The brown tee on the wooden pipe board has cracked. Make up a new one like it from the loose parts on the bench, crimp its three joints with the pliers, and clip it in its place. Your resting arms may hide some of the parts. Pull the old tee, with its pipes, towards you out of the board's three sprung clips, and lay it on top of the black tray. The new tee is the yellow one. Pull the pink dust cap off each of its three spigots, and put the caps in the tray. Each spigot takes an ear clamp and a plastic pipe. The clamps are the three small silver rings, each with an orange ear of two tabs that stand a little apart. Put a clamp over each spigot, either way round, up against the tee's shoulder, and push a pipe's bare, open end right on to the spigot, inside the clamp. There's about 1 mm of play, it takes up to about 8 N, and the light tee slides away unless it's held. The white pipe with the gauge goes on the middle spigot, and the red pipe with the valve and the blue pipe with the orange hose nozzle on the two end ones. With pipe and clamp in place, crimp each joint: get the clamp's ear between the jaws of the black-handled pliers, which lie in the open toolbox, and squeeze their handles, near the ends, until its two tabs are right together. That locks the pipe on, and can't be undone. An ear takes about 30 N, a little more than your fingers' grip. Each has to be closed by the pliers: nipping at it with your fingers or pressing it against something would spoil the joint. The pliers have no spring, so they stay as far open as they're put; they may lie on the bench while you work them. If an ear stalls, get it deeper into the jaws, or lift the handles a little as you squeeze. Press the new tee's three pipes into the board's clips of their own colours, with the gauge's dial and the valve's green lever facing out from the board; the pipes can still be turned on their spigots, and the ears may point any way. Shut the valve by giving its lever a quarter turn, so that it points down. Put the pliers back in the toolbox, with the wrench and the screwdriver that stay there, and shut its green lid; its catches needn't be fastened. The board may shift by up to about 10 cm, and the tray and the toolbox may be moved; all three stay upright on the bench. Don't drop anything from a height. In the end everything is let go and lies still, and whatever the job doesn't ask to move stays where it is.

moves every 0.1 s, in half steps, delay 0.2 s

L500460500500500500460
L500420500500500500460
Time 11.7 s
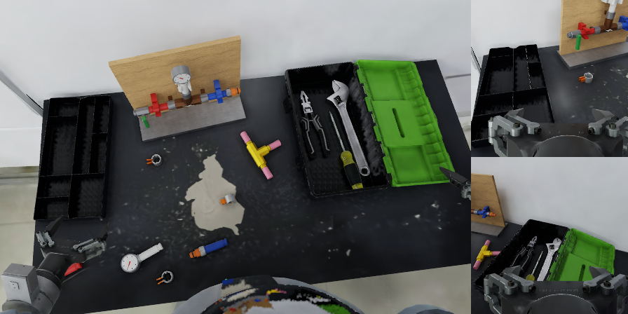C570 R609666313460558571588501548103e620637172 L414706289510561579599501487104e445667148

L500396504502502502460e406424464
L502396504502502502475e367364444
L502450492496502506487
L502488494498502504495
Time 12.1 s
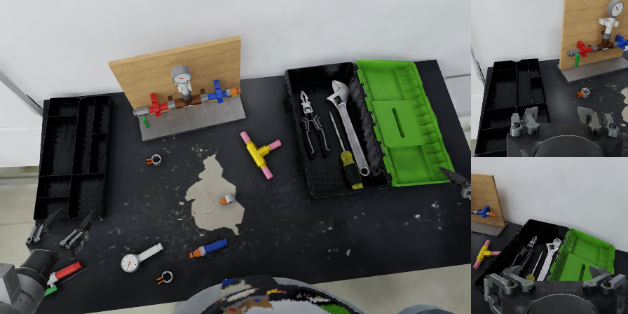C570 R609666313460558571588501548103e620637172 L413690290511559580599499488059e438662146

hold
hold
L498502500500500502500e496498502
L498504502498504506500e484496503
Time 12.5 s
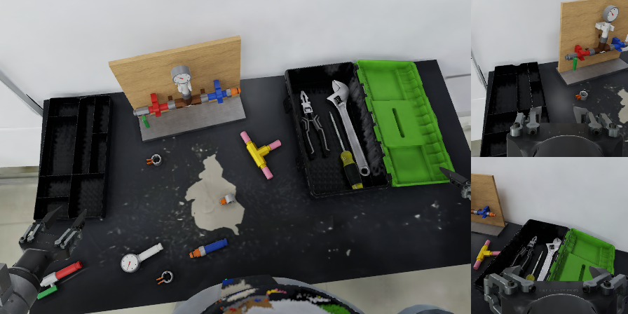C570 R609666313460558571588501548103e620637172 L414686289510560579599501487051e429651142

L500506506495510510500e467492508
L500508508495516514500e451486513
L497512510493520518500e439480518
L497514514491524521500e426474525
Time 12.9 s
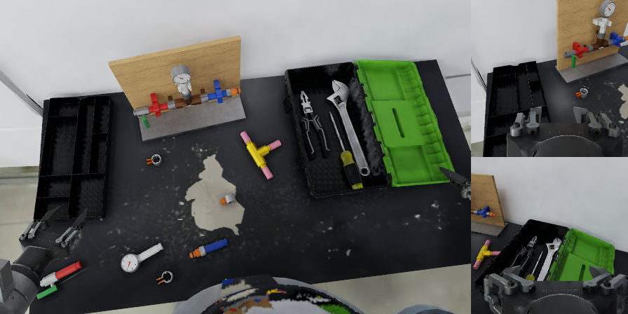C570 R609666313460558571588501548103e620637172 L414687290511562577598505482051e424650143

L497516518490528525500e416468533
L497518520490532529500e409462542
L497520524490538533500e404458554
L498518528490540535500e400452566
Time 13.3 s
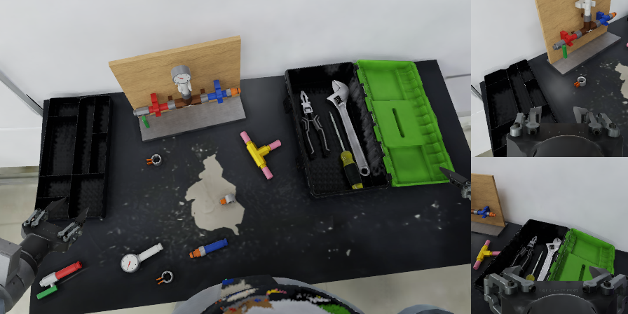C570 R609666313460558571588501548103e620637172 L414690293514569571591520463051e409644149

L498520532488542537500e401446580
L502520534487546541500e402444594
L502518540487548543500e409440607
L505518544487550543500e416436619
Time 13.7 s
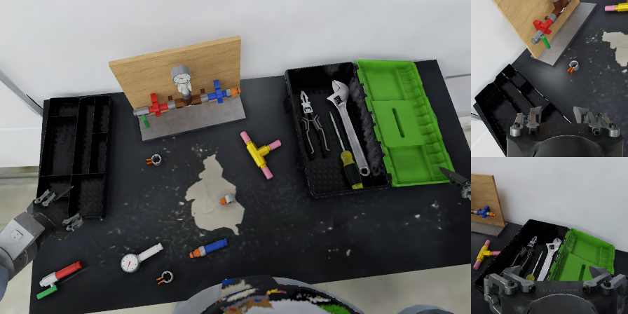C570 R609666313460558571588501548103e620637172 L414694300513579560563540433051e387633167

L507514551489552543500e430434630
L509514555489552545500e443436637
L514512559491552548500e457438646
L522508563493552546500e473438651
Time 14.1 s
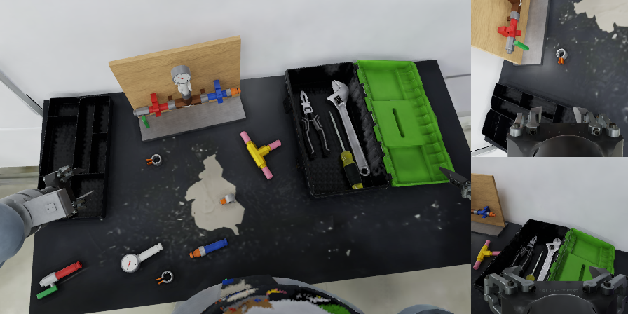C570 R609666313460558571588501548103e620637172 L415697310506587549519547414051e372620193

L532506566493554546500e488444654
L538504570495552546500e504446657
L546500573499550546500e520450656
L556498574499550544500e535456648
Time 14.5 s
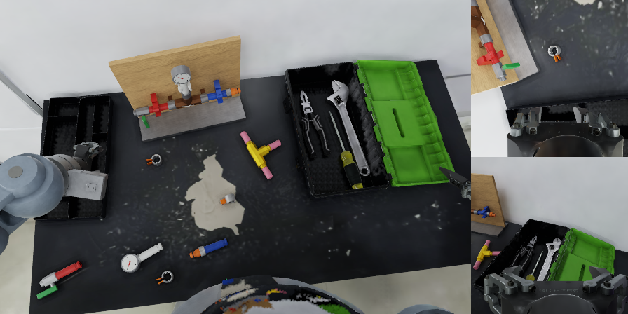C570 R609666313460558571588501548103e620637172 L421698322496589545475543413051e368609220

L566498568499548542500e547462643
L572494571504546538500e558468632
L580492565506544536500e565474620
L583492557508542535500e571480611
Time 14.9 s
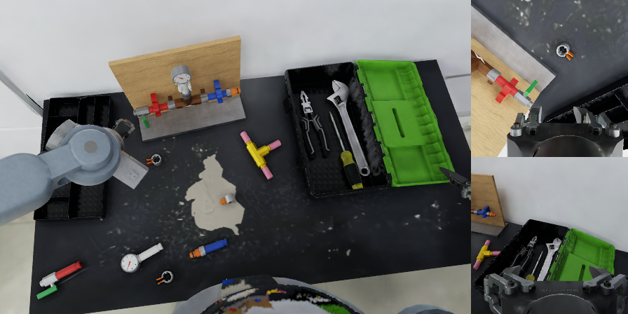C570 R609666313460558571588501548103e620637172 L433697337485586550435529430051e375600250

L589492550508538531500e574486599
L587492544508534529500e575490587
L586492537508532525500e572492575
L578492531507528518500e564494560
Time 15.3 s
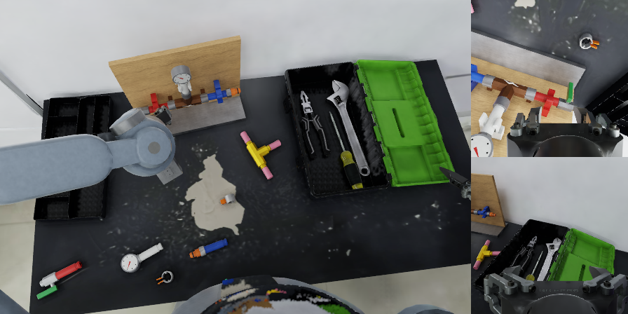C570 R609666313460558571588501548103e620637172 L450695348481578560412513454051e389596272

L567494522507522516500e555496548
L555494517507516512500e548498537
L543496511503512508500e534500526
L524496507502506504500e519500513
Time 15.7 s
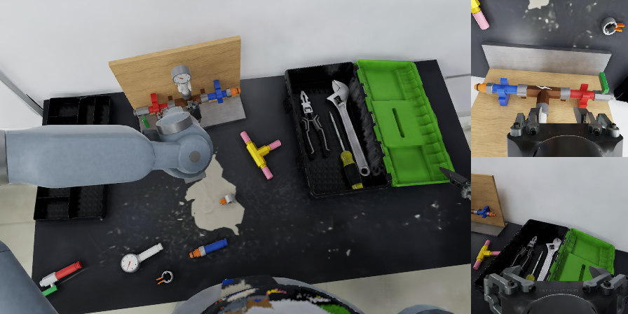C570 R609666313460558571588501548103e620637172 L465693354482572567404503472051e402595284

L510500505e508500506
hold
hold
hold
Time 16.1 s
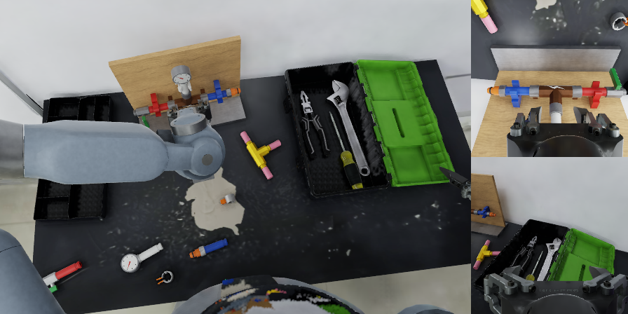C570 R609666313460558571588501548103e620637172 L470692355483571569403501476051e406595287

hold
L497516518
L494528530
L488532531500500502500
L492526526
L495516516
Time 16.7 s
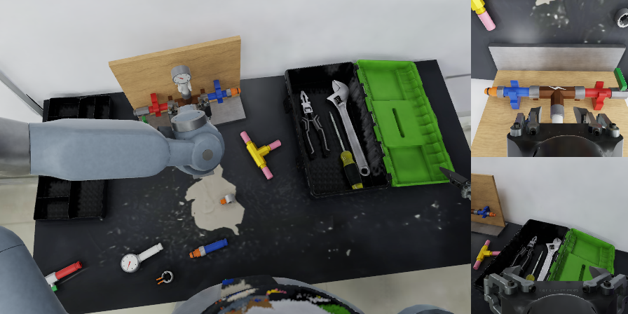C570 R609666313460558571588501548103e620637172 L469696359484571569403501476051e406597288

L495514512
L497514514
L495514512
L497510510
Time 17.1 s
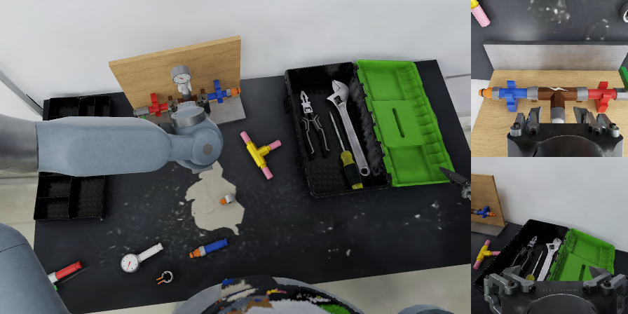C570 R609666313460558571588501548103e620637172 L468699363483570569403500476051e407599289

L498510508
L498510508
L497510510
L498510508
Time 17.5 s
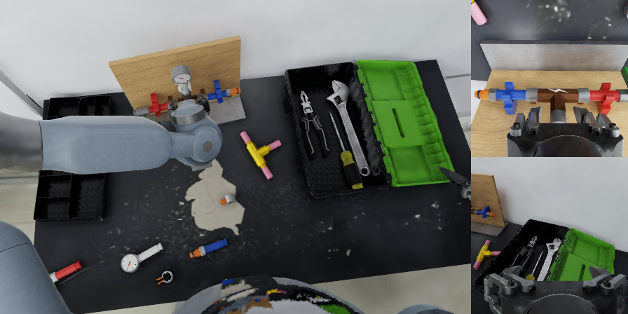C570 R609666313460558571588501548103e620637172 L468702365483570569403500476051e408600289

L498506504
hold
hold
hold
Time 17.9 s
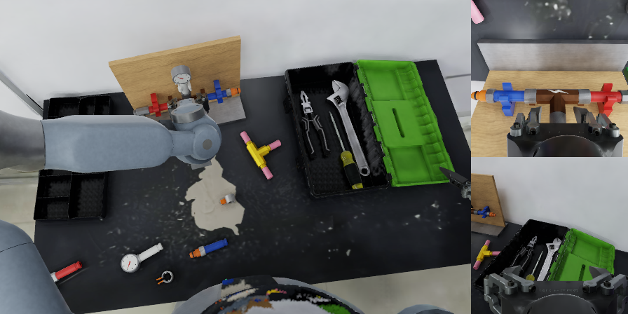C570 R609666313460558571588501548103e620637172 L467703366483570569403500476051e408601290

L500500500502500500460
L500500500502500500460
L500502498500500500460
L500502498498500500477
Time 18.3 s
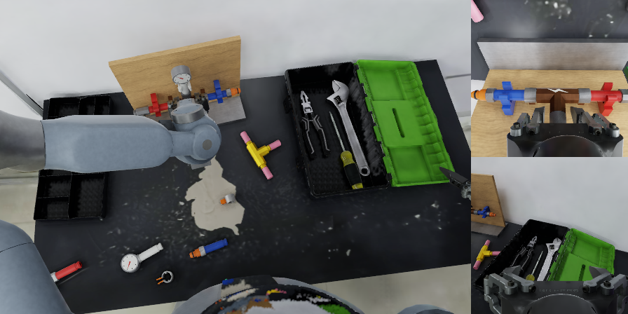C570 R609666313460558571588501548103e620637172 L467703366483570570403500476032e408601290

L500502498498500500477
L500502496500500500477
L505502482
L508502468
